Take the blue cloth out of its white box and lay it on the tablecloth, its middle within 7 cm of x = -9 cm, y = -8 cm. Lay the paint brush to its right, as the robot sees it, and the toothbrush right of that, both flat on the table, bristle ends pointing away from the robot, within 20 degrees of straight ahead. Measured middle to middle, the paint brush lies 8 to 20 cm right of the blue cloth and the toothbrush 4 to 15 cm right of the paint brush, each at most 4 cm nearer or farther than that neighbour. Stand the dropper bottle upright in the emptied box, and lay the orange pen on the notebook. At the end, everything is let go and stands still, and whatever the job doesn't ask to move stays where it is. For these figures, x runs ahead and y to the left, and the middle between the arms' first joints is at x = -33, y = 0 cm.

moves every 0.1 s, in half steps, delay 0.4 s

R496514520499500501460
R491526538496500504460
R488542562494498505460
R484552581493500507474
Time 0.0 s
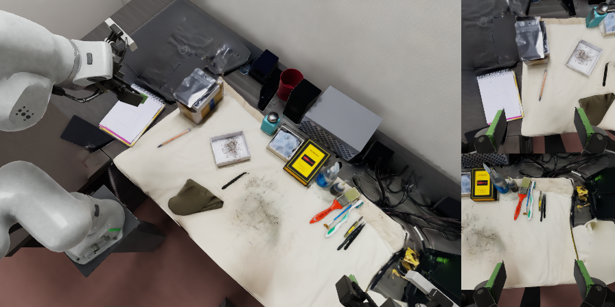C572 R568654225531589534575499434087e458606125 L438654344530589533571502430087e350606225

R484556590494500508490
R483558593494500511500
R483556593494500511500
R483554593494500511500
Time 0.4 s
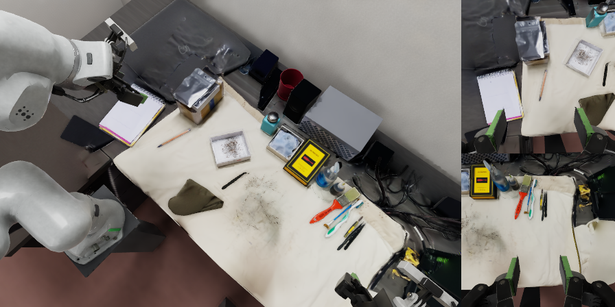C572 R567657229530590532575498434051e460604126 L438654344530589533571502430088e350606225

R490532570497502508500
R490530573497502508500
R490532576497502508500
R485538586497500511500
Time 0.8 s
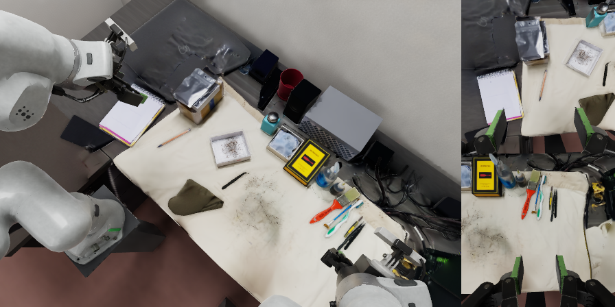C572 R564667240527592528576497435045e468595133 L438654344530589533571502430088e350606225

R487528570498500510500
R487534576497502508500
R488536580497502508500
R484542590495502510500
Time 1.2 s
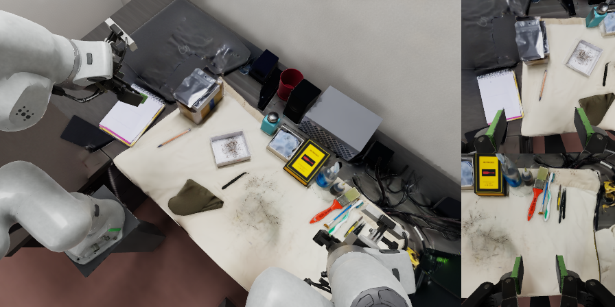C572 R562674250524594524577497436045e475588142 L438654344530589533571502430088e350606225

R487532573497502508500
R489536577497502511500
R488538580497502511500
R485544588497502511500
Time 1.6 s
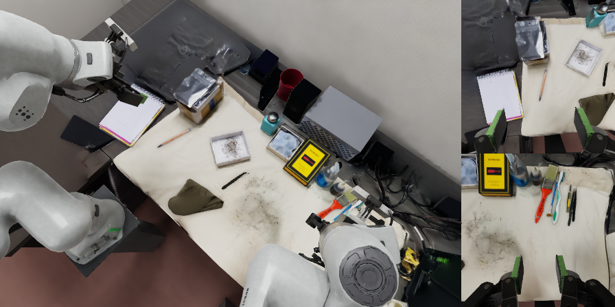C572 R560679258522595522577497437045e481584150 L438654344530589533571502430088e350606225

R487532573497502508500
R487538579497502508500
R487540581497502508500
R486544590497500508500
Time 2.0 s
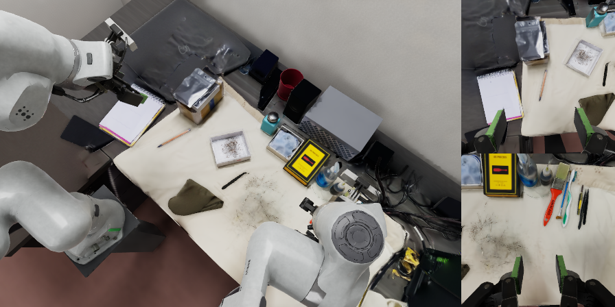C572 R559685267518597519578497437045e488581160 L438654344530589533571502430088e350606225

R490534570497500505500
R491538575495500507500
R491540577494502505500
R491544586493502504500
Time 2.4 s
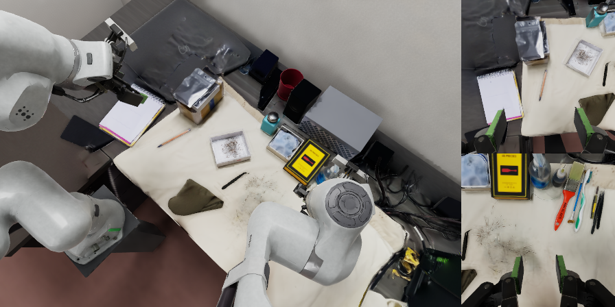C572 R556692276515598516578499438045e495580171 L438654344530589533571502430088e350606225

R495534569494500503500
R494538572493500504500
R496540573493500504500
R494546580490500504500
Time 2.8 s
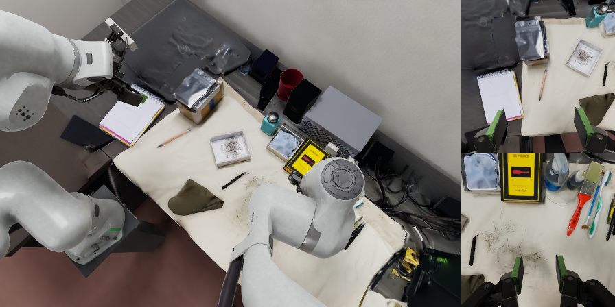C572 R554698286511598514578500438045e502580181 L438654344530589533571502430088e350606225

R495534563491500502500
R495538569491500502500
R494540572490500504500
R491544580490500504500
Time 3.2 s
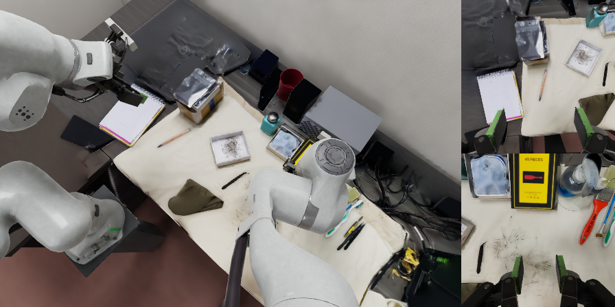C572 R552704295508599512579501439045e509583191 L438654344530589533571502430088e350606225

R495534563491500502500
R495538569491500502500
R494542572491500502500
R493544579490500504500
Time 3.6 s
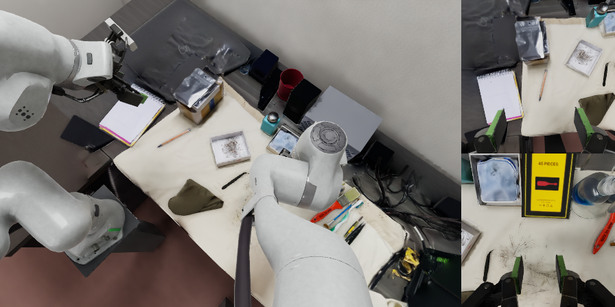C572 R550711304505600509579502439045e515587200 L438654344530589533571502430088e350606225

R496534565491500502500
R498534564492500500500
R501532558493502498500
R500528554493502498500
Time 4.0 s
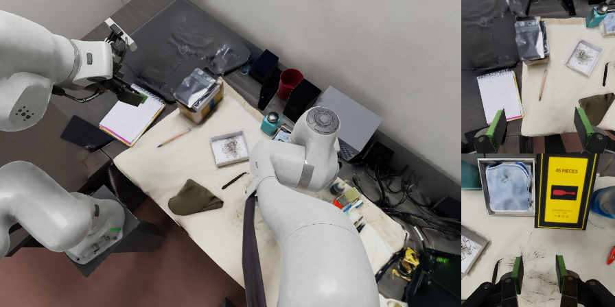C572 R547717313501600505580502440045e519593210 L438654344530589533571502430088e350606225

R500524548
R503520543
R507512532
R509508525
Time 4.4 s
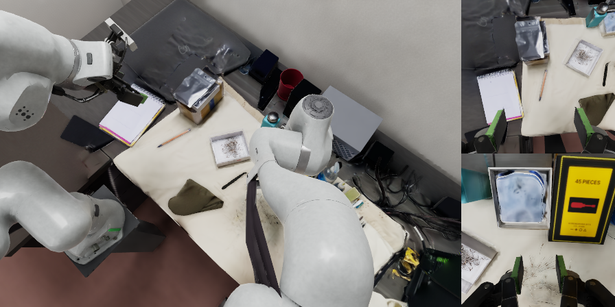C572 R546723321499600503580502440045e522600218 L438654344530589533571502430088e350606225

R509506522
R507506520
R507506520
R505508520
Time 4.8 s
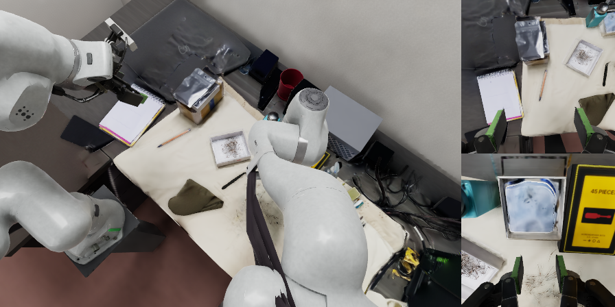C572 R544726327498600502580503440045e524605223 L438654344530589533571502430088e350606225

R506508519
R508504515
R509500510
R509498508
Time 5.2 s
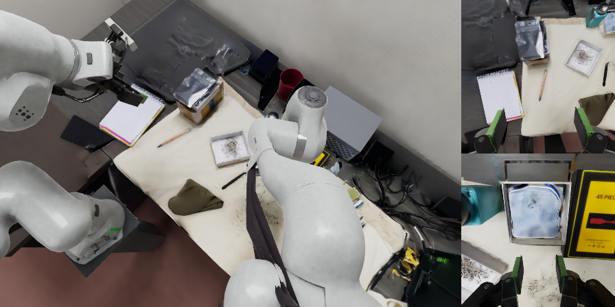C572 R544728329498600502580503440045e524607225 L438654344530589533571502430088e350606225

R510496505496502496500
R508496503496500496500
R507496505
R505498503
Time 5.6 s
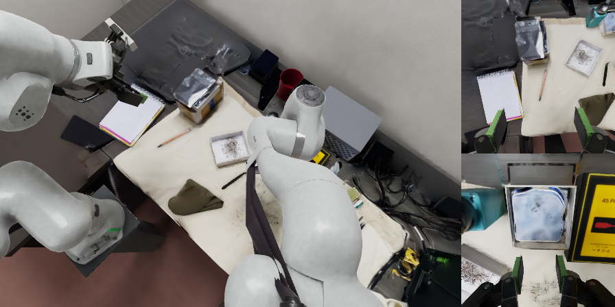C572 R544729331498600502580503440045e524608226 L438654344530589533571502430088e350606225

hold
hold
hold
hold
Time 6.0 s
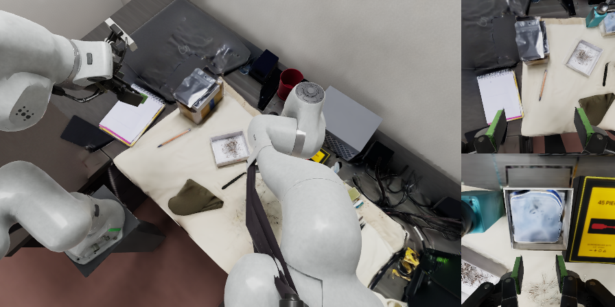C572 R545728331499600500580501440045e524609227 L438654344530589533571502430088e350606225

hold
hold
R497520503500502500500
R494538505
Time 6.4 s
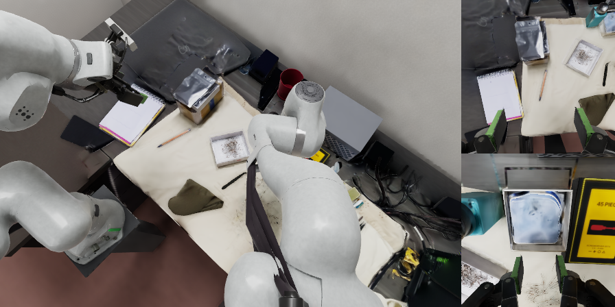C572 R545729332500600500580500440045e524610227 L438654344530589533571502430088e350606225

R494544505500504500500
R495548510
R496544514
R499538514504504499500
R499524514
R501520513
R502516511
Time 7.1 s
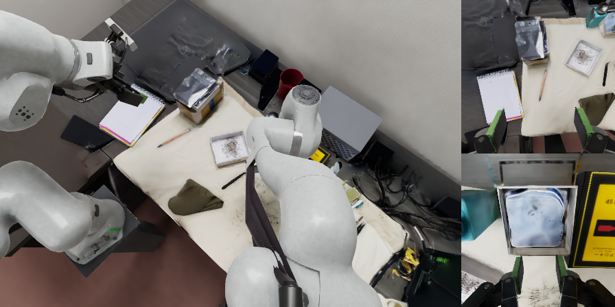C572 R544735331499600498579499439045e524612229 L438654344530589533571502430088e350606225

R502516509
R502518509
R502520509
R502520509
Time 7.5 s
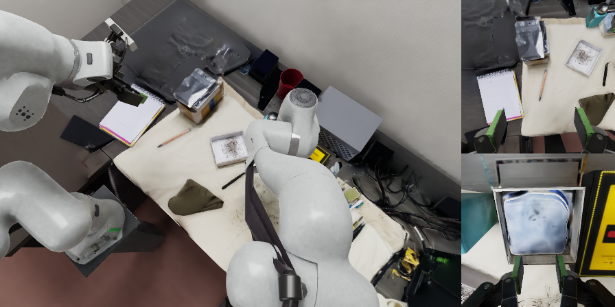C572 R544739332500600498578499438045e525614231 L438654344530589533571502430087e350606225

R501514507
R500510506
R501506507
R501504507
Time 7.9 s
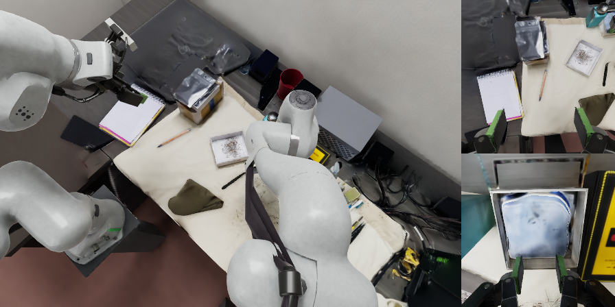C572 R544741332500600498578499438045e525615232 L438654344530589533571502430087e350606225

R501502507504500499460
R500502506503500500460
R500502503503500500460
R499504499500500500471
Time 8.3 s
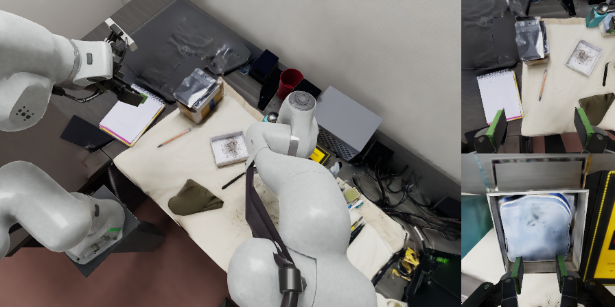C572 R544742332500600499578499438045e525616232 L438654344530589533571502430087e350606225

R500504497500500500474
R499504496500500500474
R499502496500500500474
R499502496
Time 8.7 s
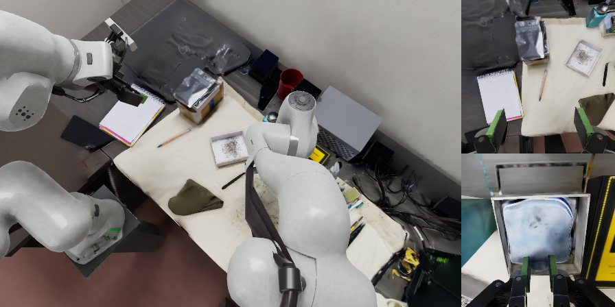C572 R544742333500600500578500438026e525616232 L438654344530589533571502430087e350606225

R499502496
R499502496
R499502496
hold
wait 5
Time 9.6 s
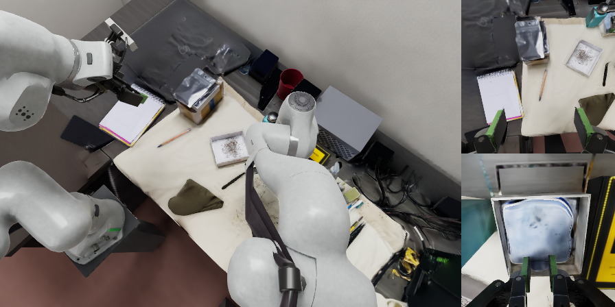C572 R544742333500600501578500438026e525616232 L438654344530589533571502430087e350606225

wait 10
R501490501
R503480503
R504472504
R507462507
R506454510
R508446515
R509438516
R509436519
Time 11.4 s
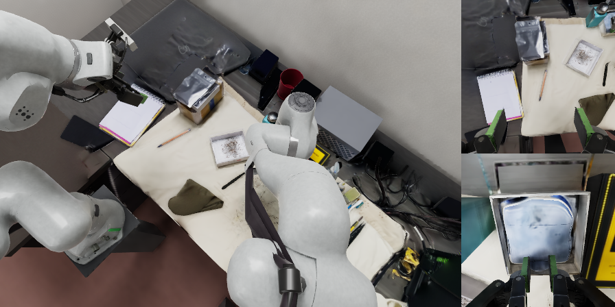C572 R544742332500600500578500438026e525616232 L438654344530589533571502430087e350606225

R509416522
R507398523
R506368522
R500346521
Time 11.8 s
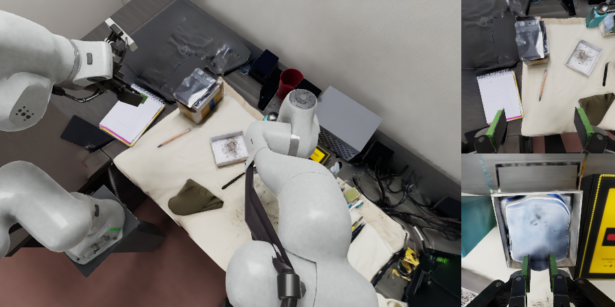C572 R544738332501600499578499438026e524614231 L438654344530589533571502430087e350606225

R483346508503496506490
R465356497504490507490
R442398477504478510490
R426438462504466510490
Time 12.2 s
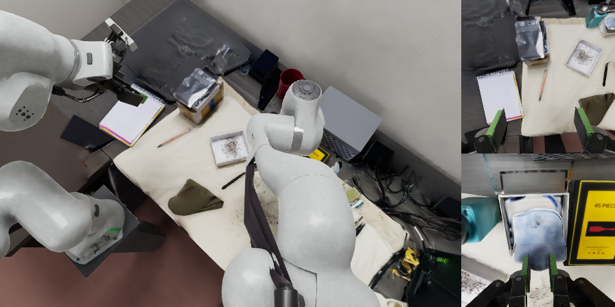C572 R546727332503600498578497437026e523610228 L438654344530589533571502430087e350606225

R429468456502464511490
R426482450504462510490
R426486453506462510490
R428486455506462510490
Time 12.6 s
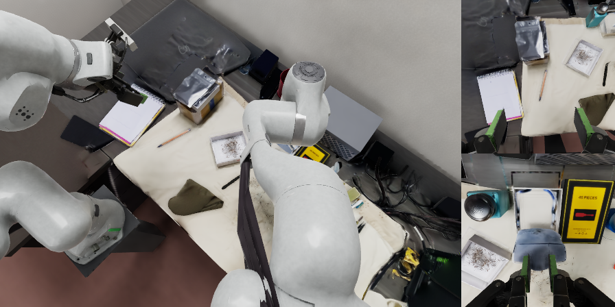C572 R543710331504600498581495441026e519602222 L438654344530589533571502430087e350606225

R425484452506462510490
R424482450506460510490
R426480453508462509490
R425480452508460509490
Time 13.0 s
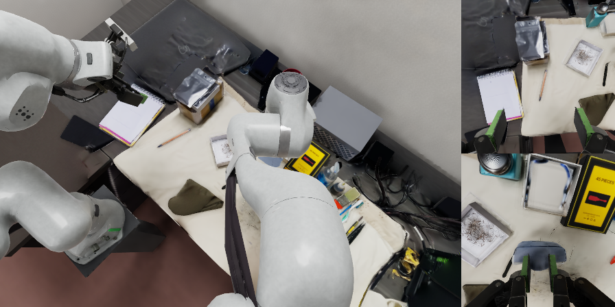C572 R533711322504600497590495457026e516596216 L438654344530589533571502430087e350606225

R425478452508460509490
R428478455508462509490
R428478455508462509490
R426480456508460509490
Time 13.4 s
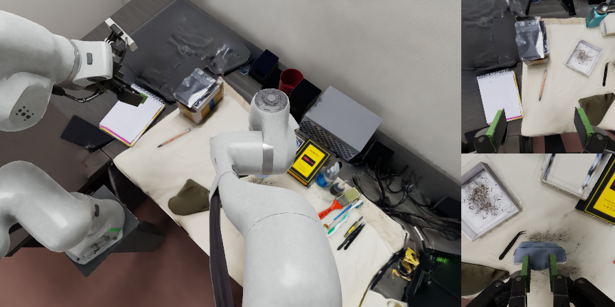C572 R522713313503600496597496474026e512592210 L438654344530589533571502430087e350606225

R429480459508462509490
R426480459507460507490
R423478459507460507490
R424478463508462506490
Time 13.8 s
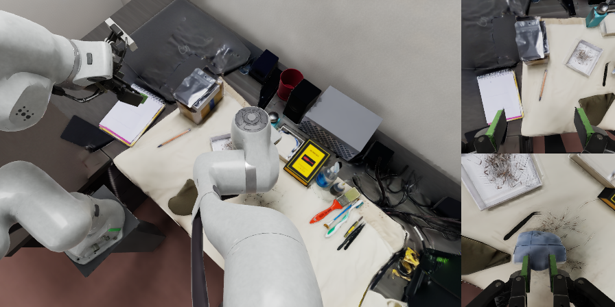C572 R511715303503600497600497493026e508588204 L438654344530589533571502430087e350606225

R421478463508460506490
R420478461508460506490
R423476464508462506490
R421478463508460506490
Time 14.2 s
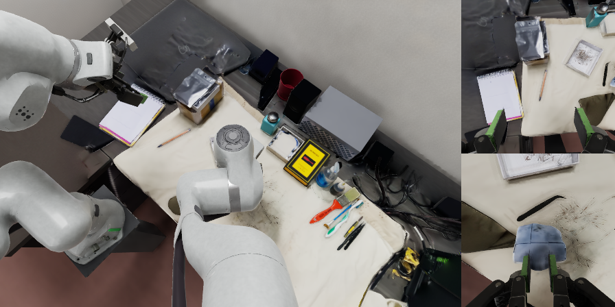C572 R500717292502600496599498514026e503584197 L438654344530589533571502430087e350606225

R421478463509458508490
R425478467508462509490
R445484463508456506490
R466490458508452506490
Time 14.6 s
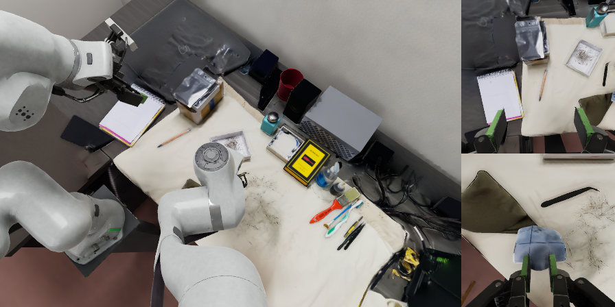C572 R491719284502600496595499530026e499583192 L438654344530589533571502430087e350606225

R502500460508450506490
R530504465508452506490
R539500478508460506490
R551498482508470506490
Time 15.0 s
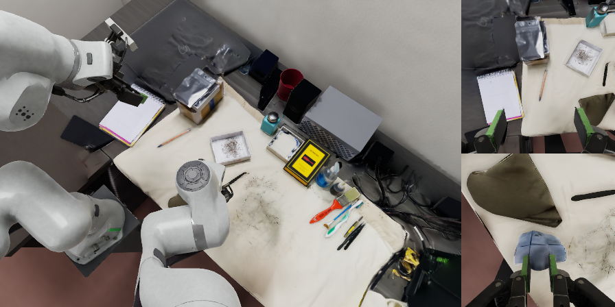C572 R483721275502600496588500548026e495581186 L438654344530589533571502430087e350606225

R555494483508476506490
R546490491508482506490
R550490487510488505490
R555492483510492505490
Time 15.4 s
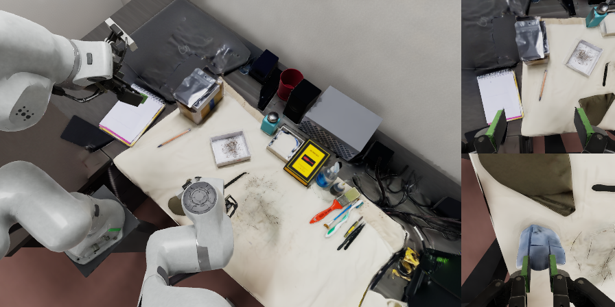C572 R488725265502600496575501566026e493581182 L438654344530589533571502430087e350606225

R544488490510496505490
R549498489510496505490
R549508489511498503490
R550520490511498503490
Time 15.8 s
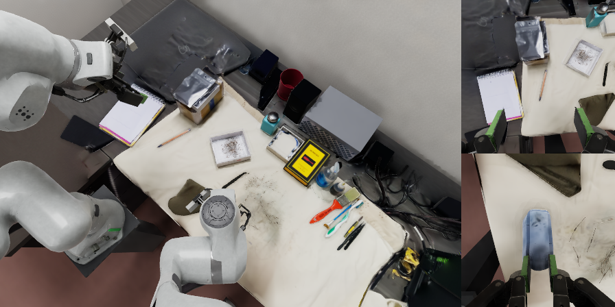C572 R496729258501600495570502572026e494580179 L438654344530589533571502430087e350606225

R549524491508498503490
R537520502508496503490
R530520513507496505490
R524522521505496503490
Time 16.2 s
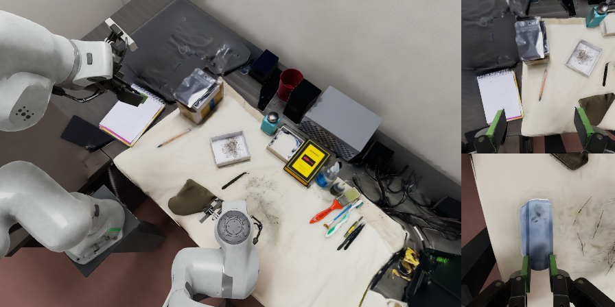C572 R503732251501600496569502572026e495580178 L438654344530589533571502430087e350606225

R523522525505496503490
R521518530505494503490
R519514531505494503490
R519512531506494500490
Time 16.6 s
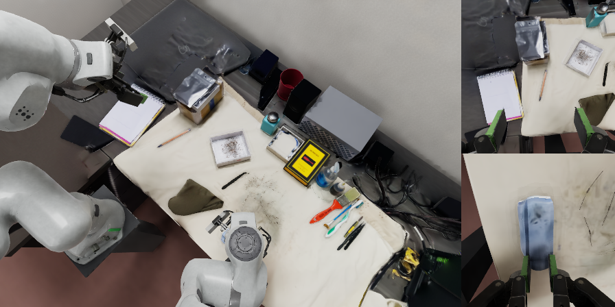C572 R508737245501600497570501572026e496580179 L438654344530589533571502430087e350606225

R521510532506494500490
R519510531506496500490
R519510531
R518508532
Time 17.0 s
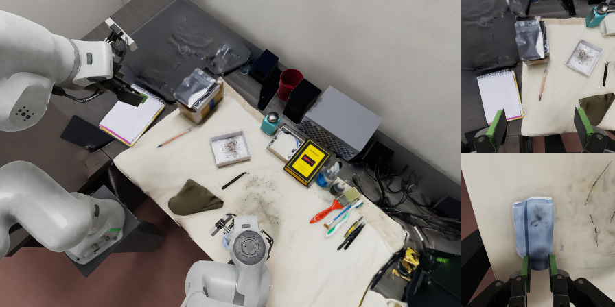C572 R509741244500600497570502572026e499581183 L438654344530589533571502430087e350606225

R515504535
R512500535
R511498536
R511496536
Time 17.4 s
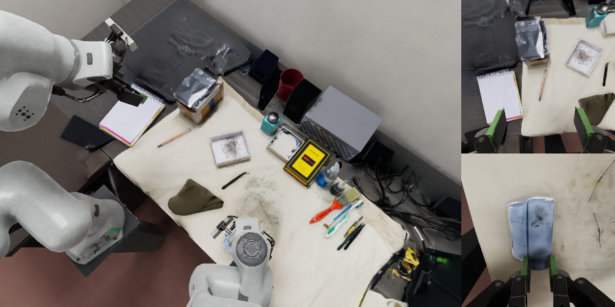C572 R511743243500600497568502573026e500581186 L438654344530589533571502430087e350606225

R511496536
R509496535
R507498529
R502500520
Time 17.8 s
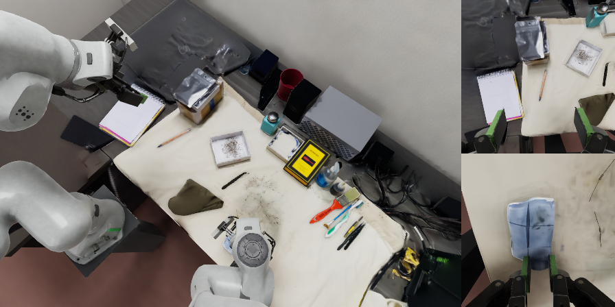C572 R511744243500600498568502573026e501581187 L438654344530589533571502430087e350606225

R499500511
hold
hold
R499498496
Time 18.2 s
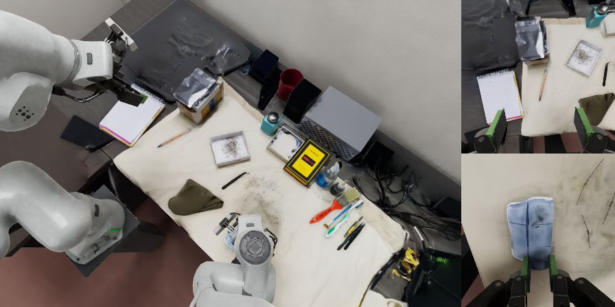C572 R513743246500600500569500573026e502582188 L438654344530589533571502430087e350606225

R499498496
R499498496
R499498496
R500498494
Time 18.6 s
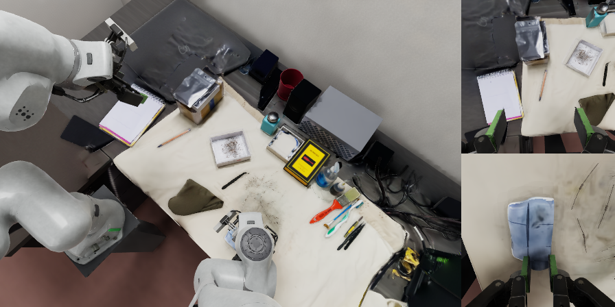C572 R512743248499600500568501573026e503582190 L438654344530589533571502430087e350606225

R500498494
R502498496
R502498496
R502498496500500500520
R502498496500500500520
R502498496500500500520
R502498496500500500514
R500498497
R501496499
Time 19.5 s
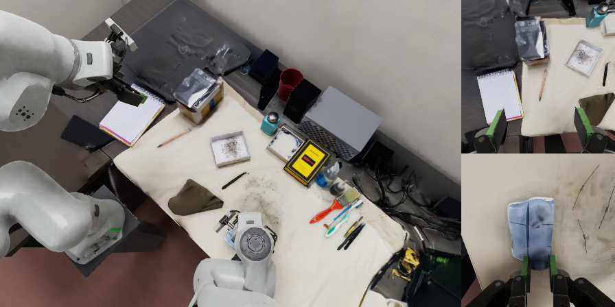C572 R512743248499600500568501573029e503582190 L438654344530589533571502430087e350606225

R501496501
R501496501
R501496501
R501496501
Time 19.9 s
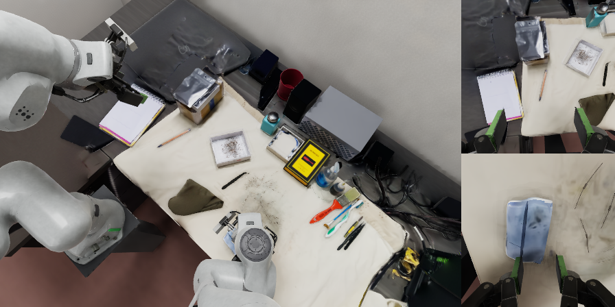C572 R512744247499600499568501573046e503582190 L438654344530589533571502430087e350606225

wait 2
R501476501
R503452503
R516420509
R529394514503500500500
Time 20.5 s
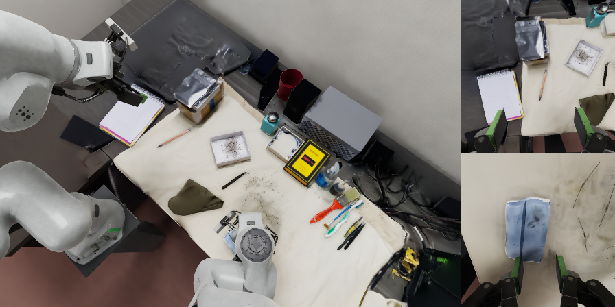C572 R513743247499600500568500573046e502582188 L438654344530589533571502430087e350606225

R551404519508502503508
R570422521512504508508
R583446517514506509508
R559476512508504509500
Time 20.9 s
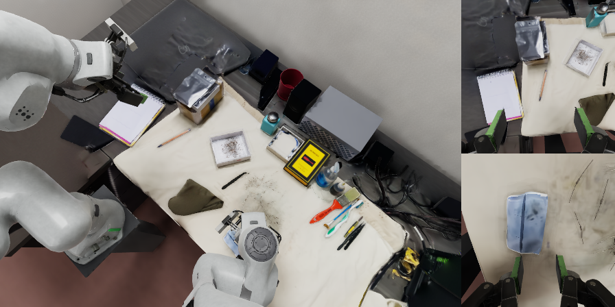C572 R514738247498600499569502573046e499581182 L438654344530589533571502430087e350606225

R560488516506504510500
R567490524506506513500
R583486530509506513500
R569492527505506512500
